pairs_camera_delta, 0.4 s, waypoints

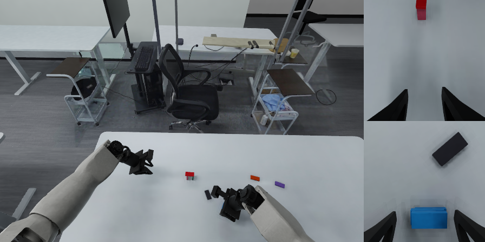R 189 384 805, -31 53 79, 43 -66 62, 68. L -149 230 855, 64 53 56, -1 73 -68, 38. Base. Camera 887, 0 -68 -73

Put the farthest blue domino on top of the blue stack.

R: position x=+38 y=-48 z=-40 rotation rx=+0.5 ry=+0.7 rz=-0.2 grip=+2 | L: position x=+0 y=+0 z=+0 rotation rx=-0.1 ry=-0.3 rz=+0.1 grip=-1 | base forward=+0 left=+0 turn_left=+0.0
